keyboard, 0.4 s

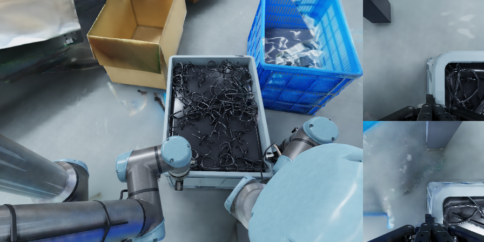R 342 772 206, 0 100 0, -100 0 4, 0. L -29 773 155, -1 100 0, 3 0 100, 0. Camera 1126, -3 89 45, 100 3 0

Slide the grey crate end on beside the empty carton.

R> a2 f1 L> a2 w1 x1
